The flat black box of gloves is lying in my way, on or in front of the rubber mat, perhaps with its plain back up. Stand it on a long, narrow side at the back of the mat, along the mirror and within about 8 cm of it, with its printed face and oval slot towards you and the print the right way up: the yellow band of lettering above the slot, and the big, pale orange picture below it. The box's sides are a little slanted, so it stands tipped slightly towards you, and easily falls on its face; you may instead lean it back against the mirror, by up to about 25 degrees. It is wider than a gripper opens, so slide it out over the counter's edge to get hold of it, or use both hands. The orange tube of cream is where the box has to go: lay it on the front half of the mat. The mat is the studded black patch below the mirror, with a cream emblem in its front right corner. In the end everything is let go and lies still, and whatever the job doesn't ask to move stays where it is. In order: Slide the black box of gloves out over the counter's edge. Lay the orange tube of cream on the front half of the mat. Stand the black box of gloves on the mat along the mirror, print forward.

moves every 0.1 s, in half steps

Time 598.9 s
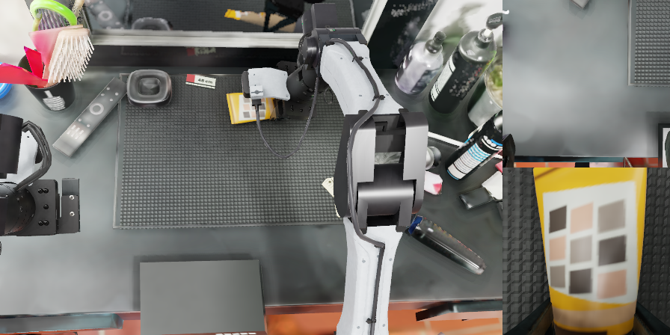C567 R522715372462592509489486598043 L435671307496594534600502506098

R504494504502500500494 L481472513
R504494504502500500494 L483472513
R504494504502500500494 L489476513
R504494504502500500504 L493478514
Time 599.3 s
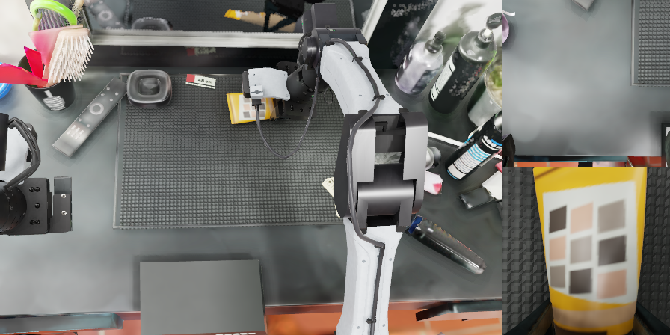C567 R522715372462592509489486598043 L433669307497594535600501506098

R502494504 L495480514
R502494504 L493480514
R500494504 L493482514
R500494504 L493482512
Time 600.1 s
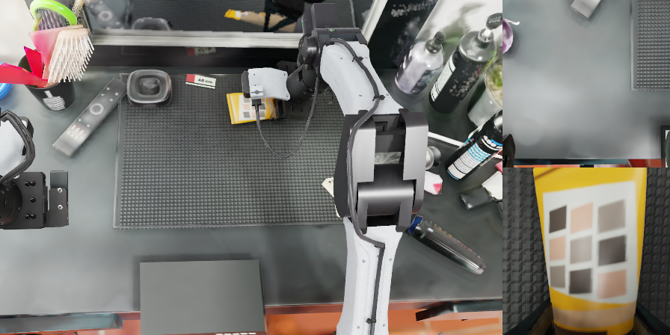C567 R522715372462592509489486598043 L432667309497593537600501505098

R500494504
R500494504
R498496502
R496496502
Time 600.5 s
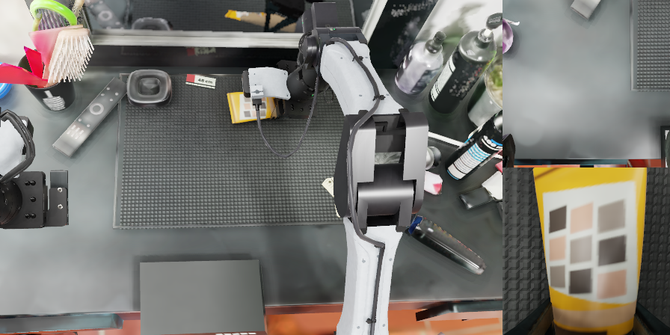C567 R522715373463592510489485598043 L432667309497593537600501505098

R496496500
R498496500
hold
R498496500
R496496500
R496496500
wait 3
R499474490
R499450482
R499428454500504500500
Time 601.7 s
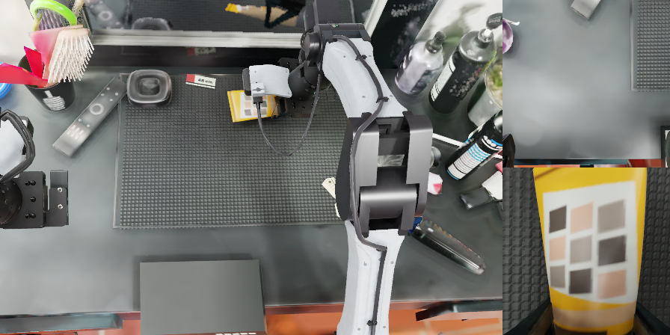C567 R523709371463592510489484598043 L432667309497593537600501505098

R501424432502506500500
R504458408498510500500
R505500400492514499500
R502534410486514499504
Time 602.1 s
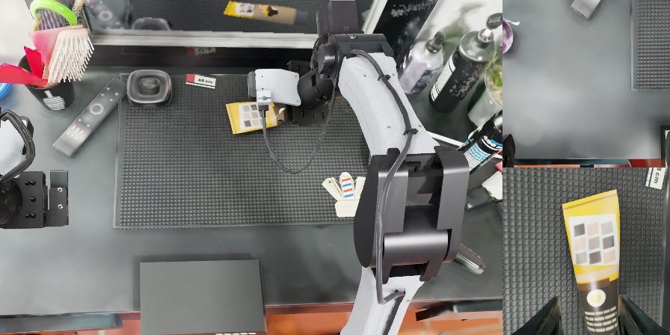C567 R523696360462591518493478597036 L432667309497593537600501505098

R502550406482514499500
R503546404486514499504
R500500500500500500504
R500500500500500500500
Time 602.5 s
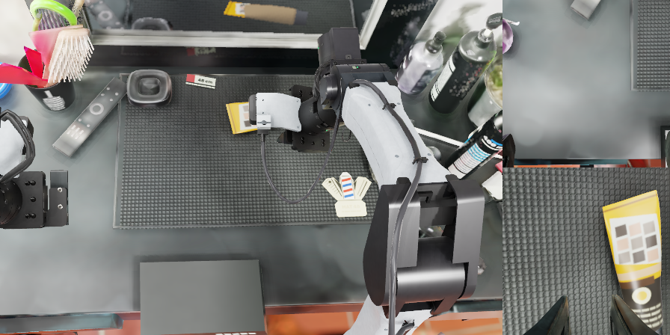C567 R523695352462590520497478597028 L432667309497593537600501505098

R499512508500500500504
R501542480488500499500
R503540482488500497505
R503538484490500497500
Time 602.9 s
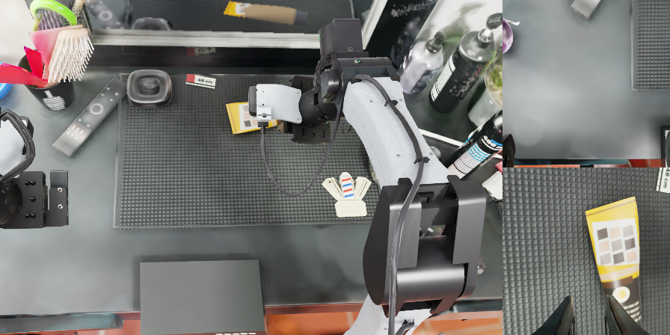C567 R523693353461590521497475597021 L432667309497593537600501505098

R503538484490500497500
R503538484490500497514
R503532486490500497500
R503526492492500497493
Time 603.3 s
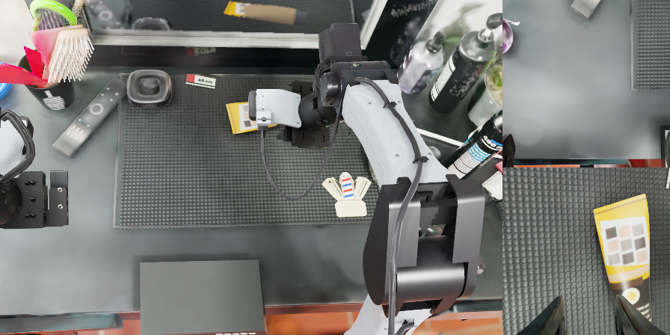C567 R523695352461590520497477597034 L432667309497593537600501505098

R502522494494500498488
R502520496494500498493
R502518498
R502512500
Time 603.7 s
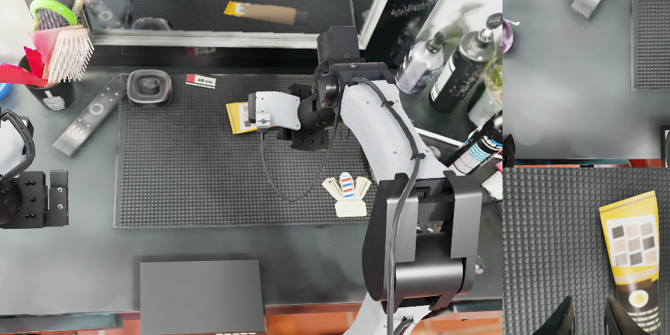C567 R523697351462591517497480598022 L432667309497593537600501505098

R502504500
hold
hold
hold
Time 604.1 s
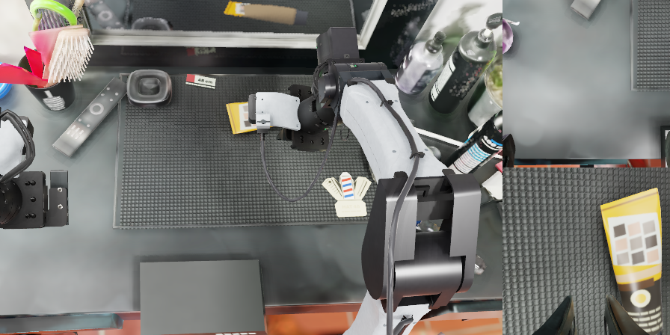C567 R523698351462591517497480598022 L432667309497593537600501505098

R505502520496496500540
R509504541492492499540
R511502567492486499531
R513494581496484500512
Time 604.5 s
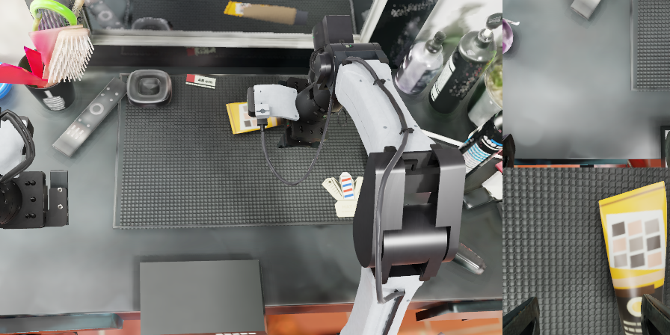C567 R524701356463593507491489599069 L432667309497593537600501505098

R516492581498484500506
R515494577500484502500
R506510561502488502500
R499524546504492502500
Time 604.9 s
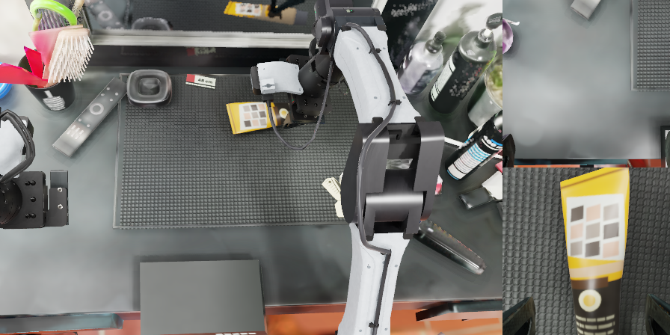C567 R526704366464593501484493599072 L432667309497593537600501505098

R496516526504496502500
R493516518
R491514515506498502500
R489520511
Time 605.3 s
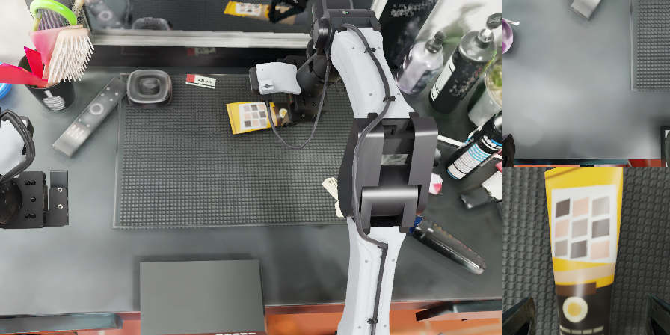C567 R525707369464593502483491598072 L432667309497593537600501505098

R492524503
R492526497
R492524497
R490524497
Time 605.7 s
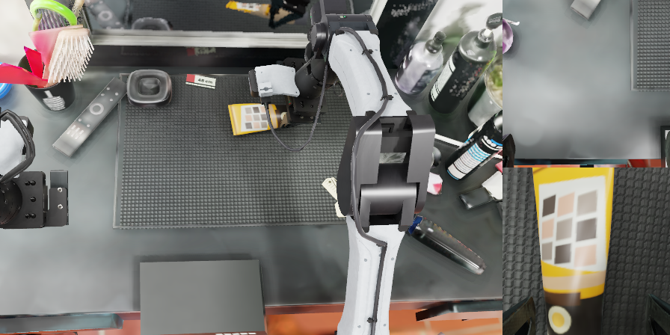C567 R525710369464593502483491598072 L432667309497593537600501505098

R490518497
R492520495
R494520498
R494520498
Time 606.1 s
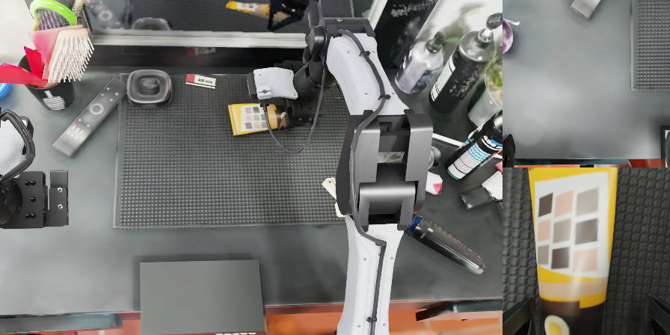C567 R525712370464593502483491598072 L432667309497593537600501505098

R494516496
R494512496
R494508498498500502492
R494506498498500502492
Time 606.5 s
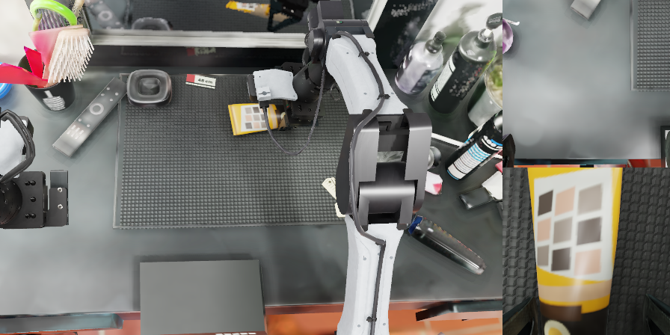C567 R525713369464593502483491598069 L432667309497593537600501505098

R494506498498500502484
R494506498498500502484
R494504498498500502484
R494502500498502502484
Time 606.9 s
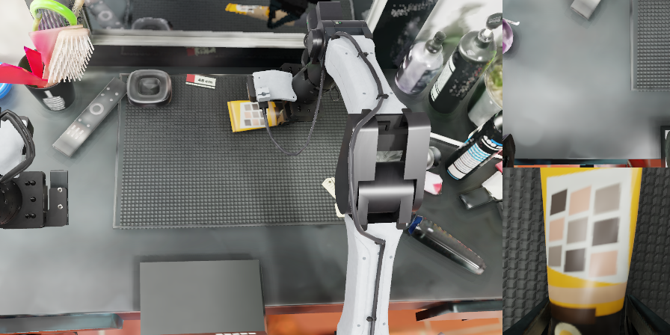C567 R525714369464593501483492598044 L432667309497593537600501505098

R496500500498502502484
R498500500500502502484
R498498500500502502492
R498500500500500502492
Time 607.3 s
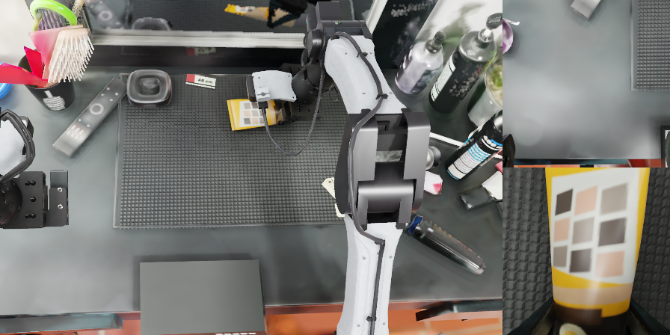C567 R525714369464593501483492598041 L432667309497593537600501505098

R498500500500500502492
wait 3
R498480494
R499462488
R500446478
R500428470502504500490
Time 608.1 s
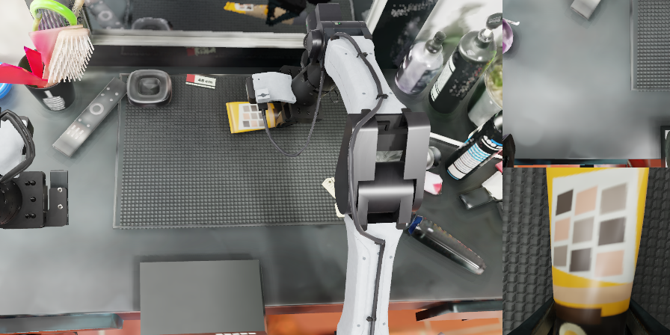C567 R524714366463593498483495598041 L432667309497593537600501505098

R503424450506508500490
R504424436512512499490
R503430456514510499490
R501440452512512499490
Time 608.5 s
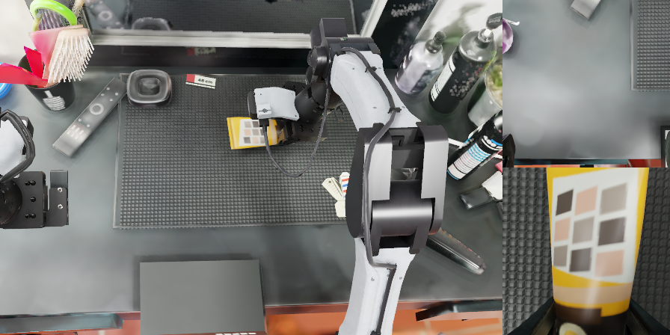C567 R524709356463593499488497599040 L432667309497593537600501505098

R504454444512516499490
R506460442508514499490
R506456442510516499490
R506458444512516499490
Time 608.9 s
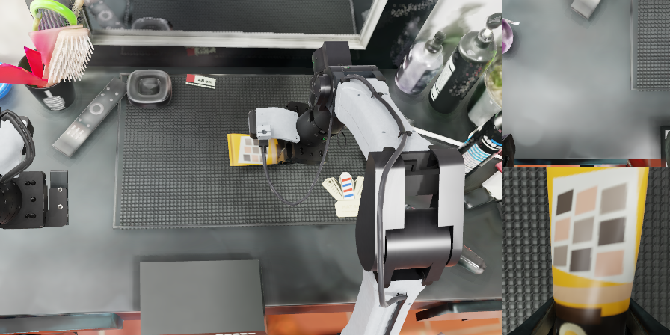C567 R525708344462593501495496600040 L432667309497593537600501505098

R506462446510514497490
R504476464510510497490
R506492476510508497490
R509502481508506497490
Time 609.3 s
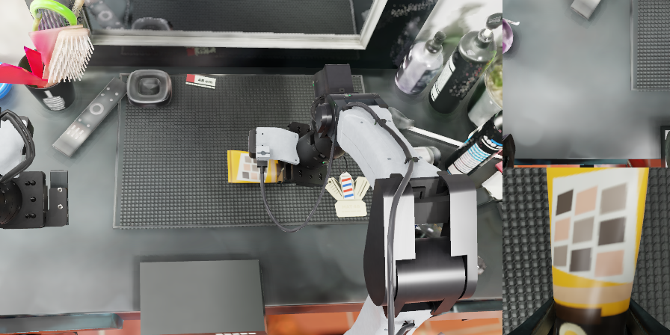C567 R524709337462592504499496600040 L432667309497593537600501505098

R509500489508504497490
R508492499510502497490
R506488504512502497490
R506486506512502497490
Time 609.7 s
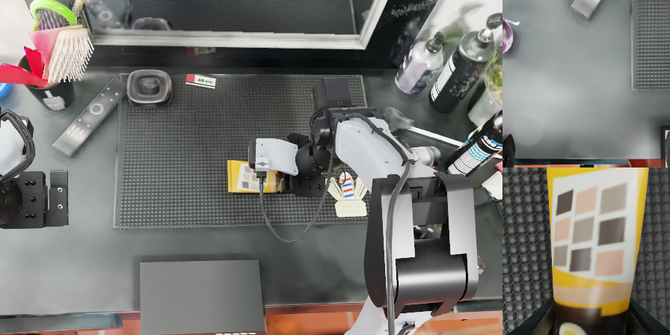C567 R525714334462592504501496600040 L432667309497593537600501505098

R505488508510502495490
R508492507508502495490
R508498507508500495490
R508498503506500494490
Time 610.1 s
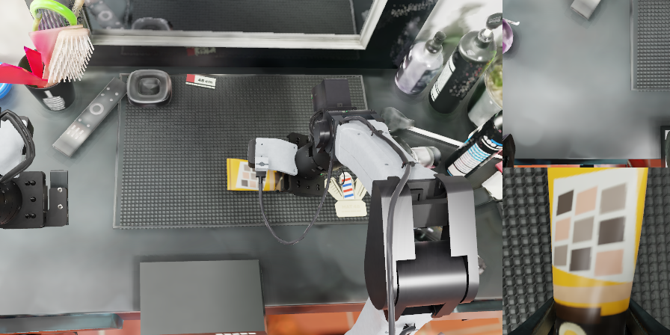C567 R524714335462592506502494600040 L432667309497593537600501505098

R508498501504500494540
R510498501504500494540
R510496501504500494524
R510494505504500494500
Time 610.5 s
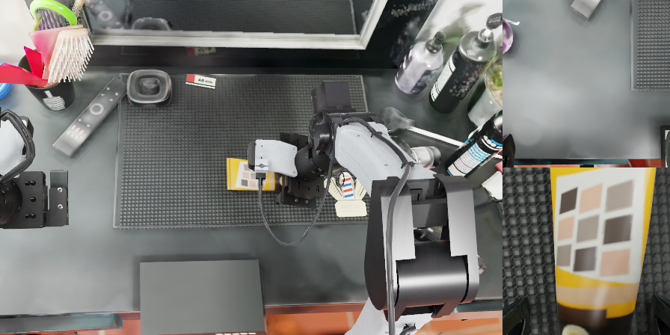C567 R524715335461592506502494600079 L432667309497593537600501505098

R510492505504500494500
R510492505504500494500
R508492505504500494500
R506492504
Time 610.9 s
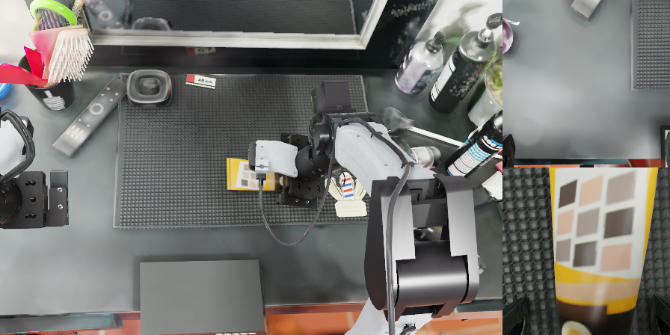C567 R525715335463593506502494600079 L432667309497593537600501505098

R504490504
R500490502
R500492502
R498496500
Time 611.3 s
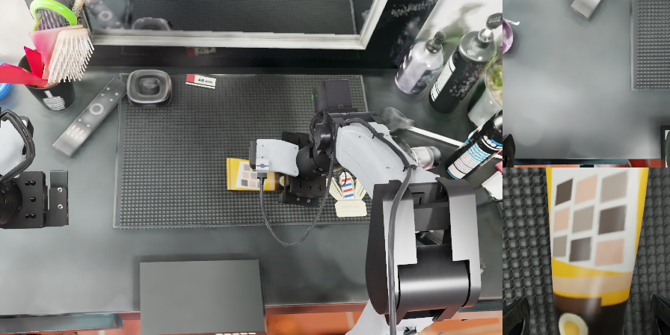C567 R526714335464593508502492600079 L432667309497593537600501505098

hold
hold
R498476500508500501500
R500450500516500501500
R500416502528500502500
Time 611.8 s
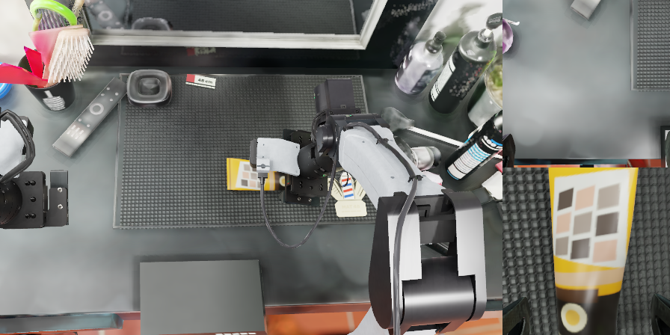C567 R525708335464592514502486599079 L432667309497593537600501505098

R500400504534500502500
R488412477536502498500
R477430450536504494500
R469464430529508492505
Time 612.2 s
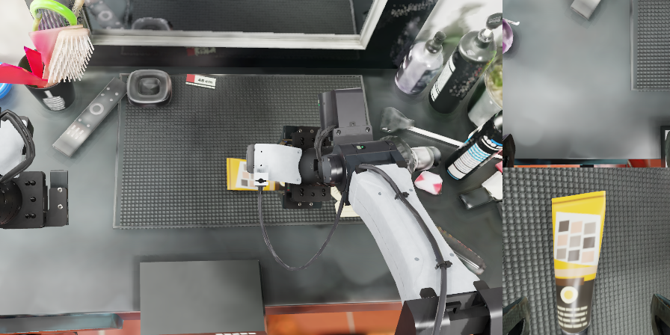C567 R523694332464587532499465594079 L432667309497593537600501505098

R471488428521514491505
R475508428515518489500
R489514455509518491500
R493510459511520491500
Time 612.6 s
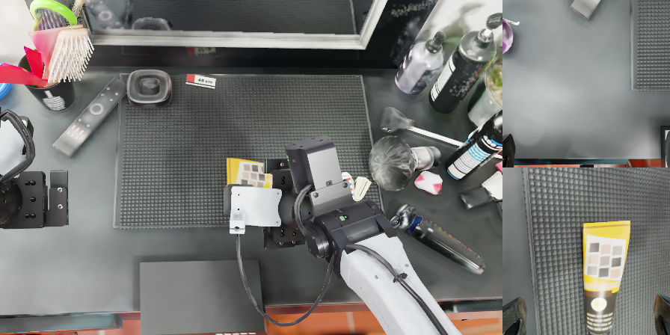C567 R516691319468584545498452588083 L432667309497593537600501505098

R487508453513520491500
R484506445515518491500
R486502447517522491505
R486506445519526489505
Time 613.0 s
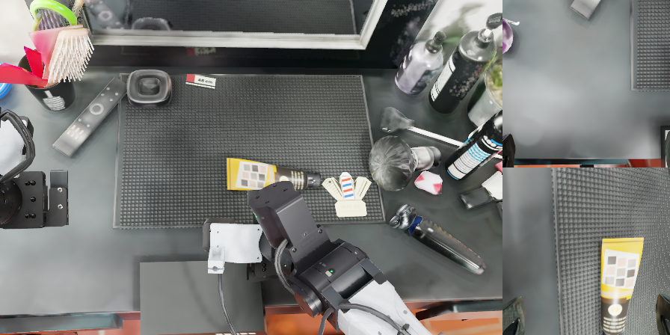C567 R509691307471580552495445583087 L432667309497593537600501505098

R498508466513526491500
R504506470515528491500
R498502464519528491500
R487502449521526491500
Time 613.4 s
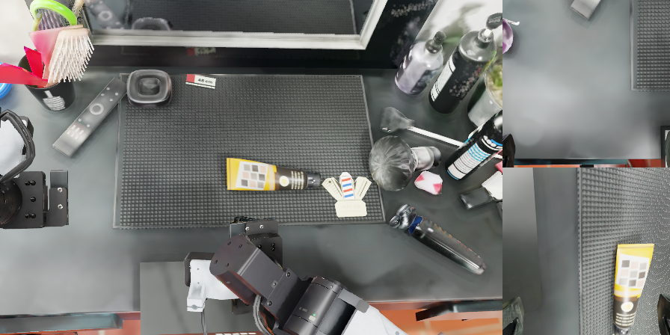C567 R506692298476579557494440580088 L432667309497593537600501505098

R487498453524530494500
R489496459526532496506
R482488465528532500506
R472474468532530506500
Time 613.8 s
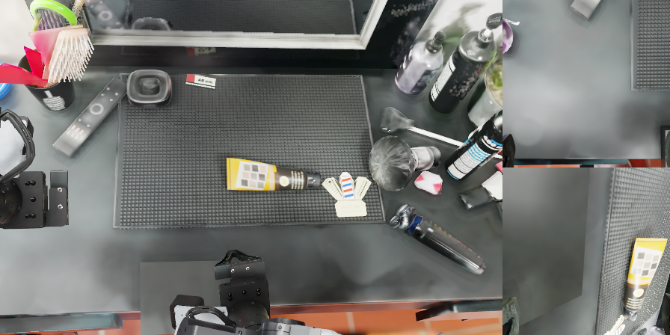C567 R504695285488575565488434574093 L432667309497593537600501505098

R460466465531528512500
R457468461531526514500
R451472457531524518500
R445482448531524518505
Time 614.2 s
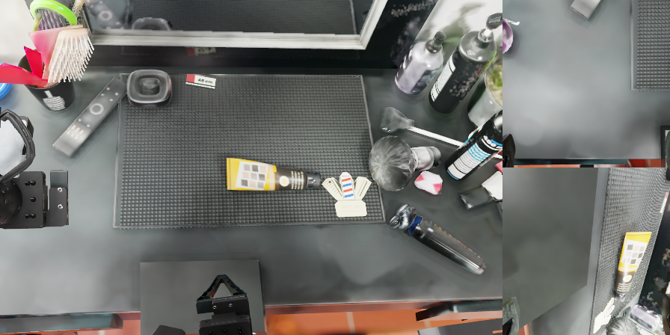C567 R500693276497566575487425565094 L432667309497593537600501505098

R444492442529522520505
R453494461520518523500
R463516477514516525500
R471528490513512519500
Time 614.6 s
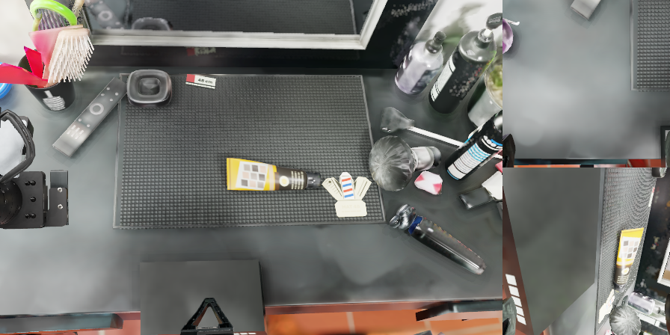C567 R495695269500559581494419559097 L432667309497593537600501505098

R475540490511506511500
R476534492509504509500
R484528499510502507500
R488526503508500505500
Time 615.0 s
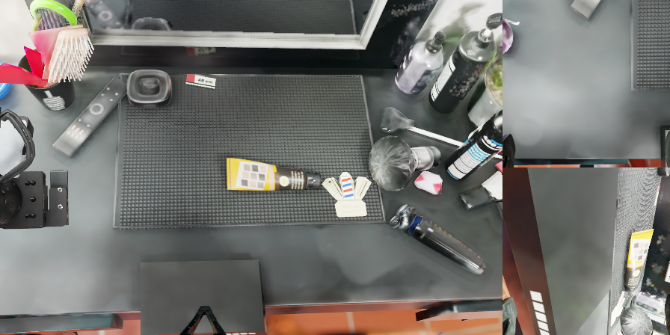C567 R493700268500558582498418558097 L432667309497593537600501505098

R490524505508500505500
R495522508508500501500
R499522508510500499500
R499522508510500499500
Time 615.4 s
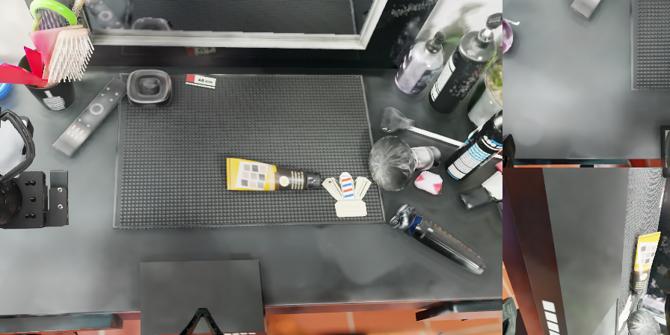C567 R492703267499558581500419558097 L432667309497593537600501505098

R499522508510500499500
R497516508508498499500
R499510508508498499500
R499506508508498499500
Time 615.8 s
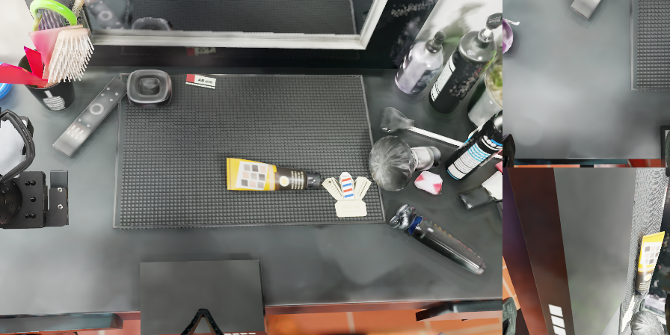C567 R493705268499558581500419558097 L432667309497593537600501505098

R497506508508498497500
R497504508508498499500
R497504508508498499500
R498504506508498499500
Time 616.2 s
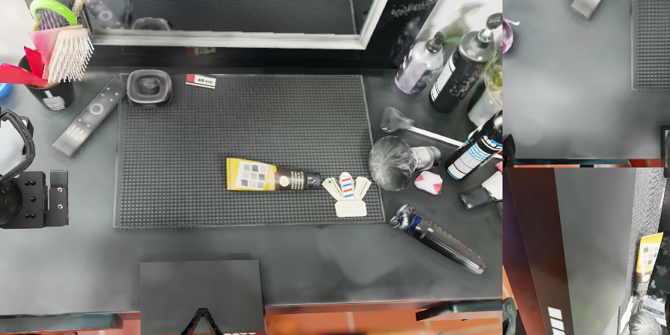C567 R492706268499556583499417556097 L432667309497593537600501505098

R500502506
hold
hold
hold
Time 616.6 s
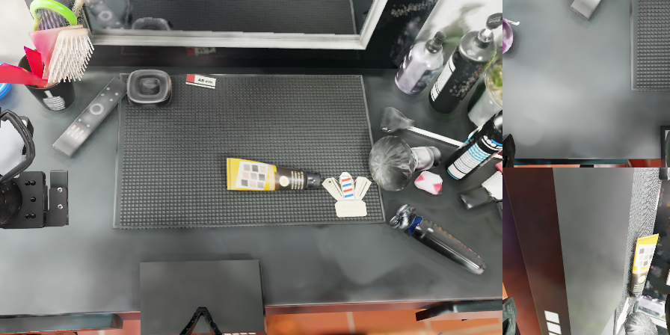C567 R492706269499555584498416555097 L432667309497593537600501505098

hold
hold
R501512514
R500522528
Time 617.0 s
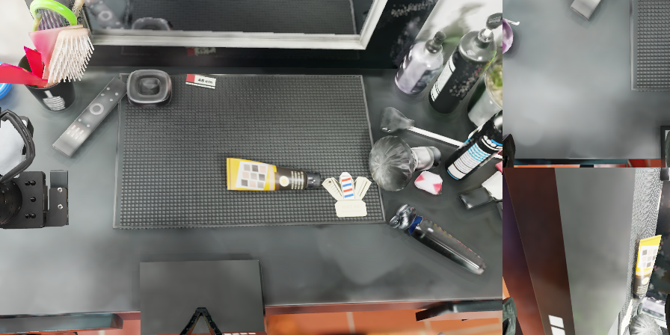C567 R492707269497555583502417555097 L432667309497593537600501505098

R501526542
R505526548501498490500
R505526550503496488500
R503526550503494486500
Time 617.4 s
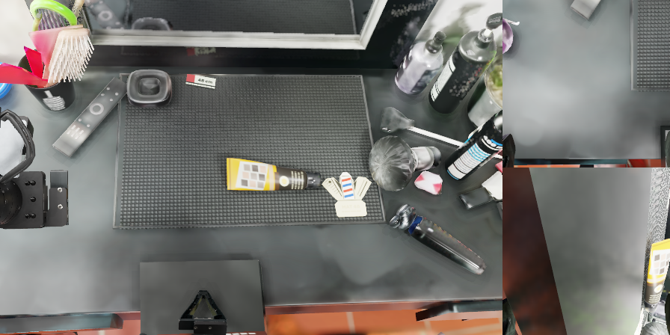C567 R491713277497556583505417556097 L432667309497593537600501505098

R503508538503494486487
R506492528503494484487
R503476516503494488477
R497464508500496494483
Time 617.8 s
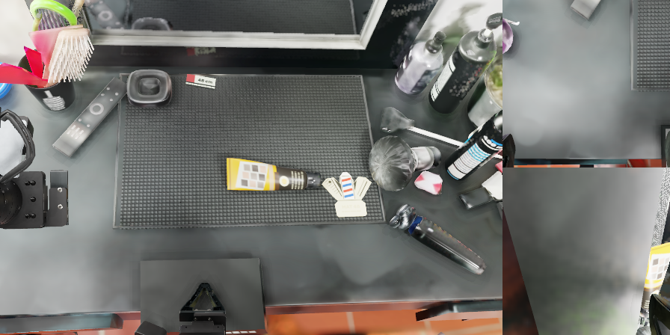C567 R493714281500555583499417555077 L432667309497593537600501505098

R494454506500496500474
R490448503500498504482
R486448503500498506475
R482446503500498506483
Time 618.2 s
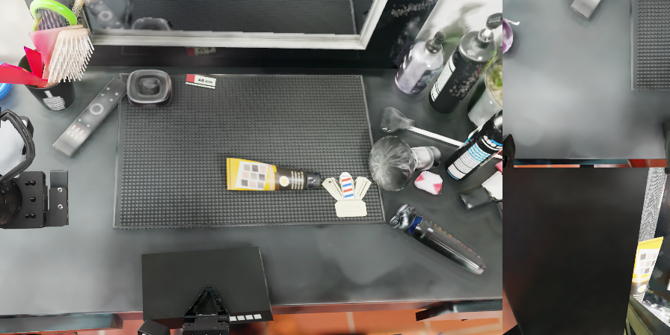C567 R495708281501554584496416554041 L432667309497593537600501505098

R478456502499498508472
R478474497495498508477
R482486493492500505483
R482488493492500505487
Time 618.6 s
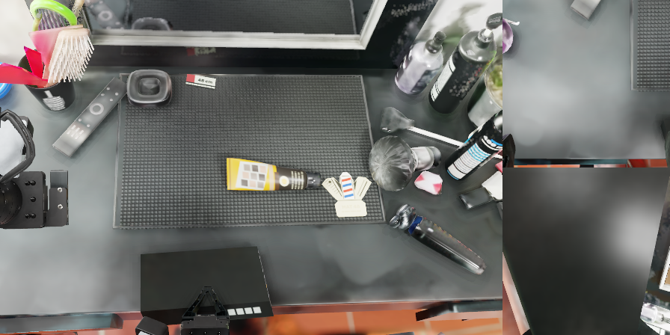C567 R494706282500553585497415552029 L432667309497593537600501505098

R482488493492500505487
R482488495494500506487
R484490495494500506490
R488492497496500506490
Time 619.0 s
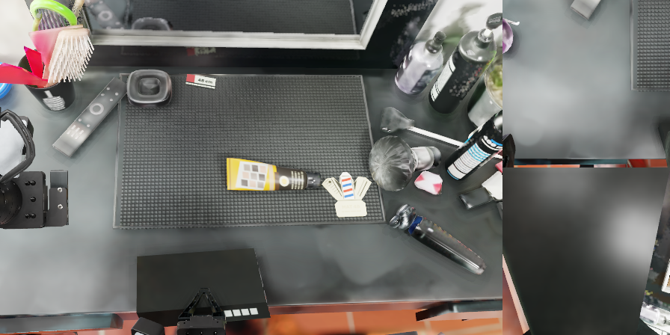C567 R493705281499555584497416555028 L432667309497593537600501505098

R494494500
R496494502
R496496502
R498496502
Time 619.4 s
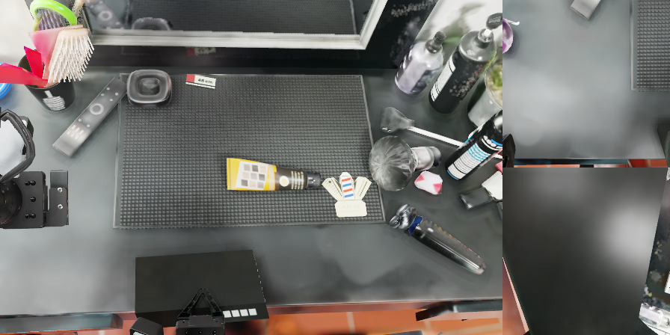C567 R492705281499556583497417556028 L432667309497593537600501505098

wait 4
R499474512
R499450520
R507426543498498500490
R514416557494494496490
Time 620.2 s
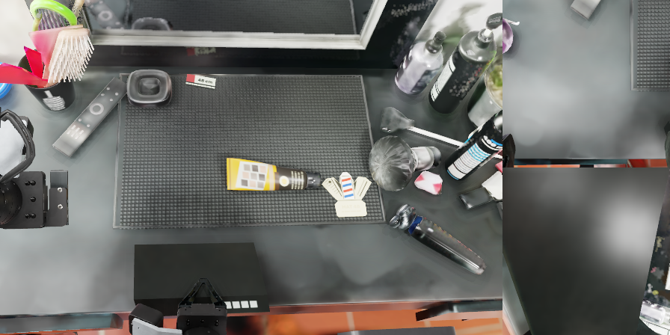C567 R492699284499558582504418558028 L432667309497593537600501505098

R529430568489492489490
R536450567485488483490
R525478542485484481490
R525488540483482479490
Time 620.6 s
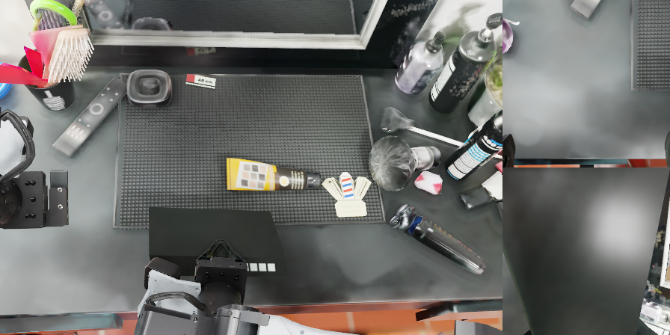C567 R498687296499562578508422562028 L432667309497593537600501505098

R529490546477482480490
R529488544481486485490
R523484546479482487490
R517480551476482492490
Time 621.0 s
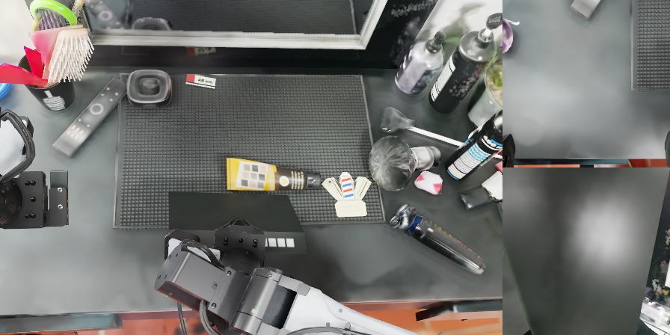C567 R506685305502571570504430571028 L432667309497593537600501505098

R518478555476482492490
R516480555478480495490
R516484557476478496490
R520488563474480496490
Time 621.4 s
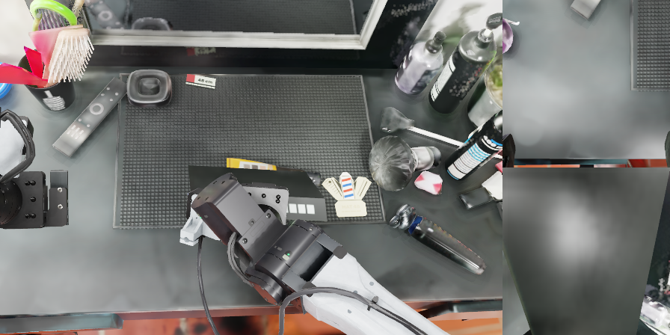C567 R513680316503577563505437577028 L432667309497593537600501505098

R503498542480478495490
R501510540478478495490
R509512549476480496490
R519508567476484498490
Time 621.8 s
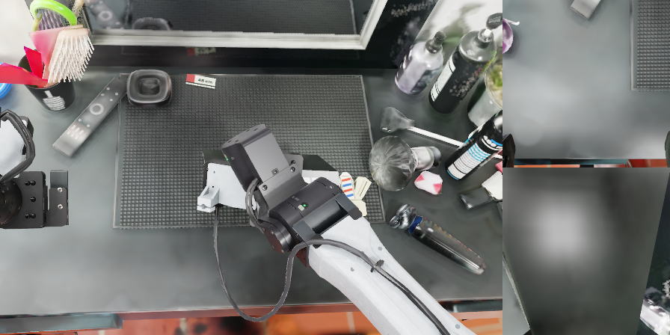C567 R518679325504583556503444583028 L432667309497593537600501505098

R507506549482484499490
R505510548482482499490
R508512555480482501490
R519512571478484500490
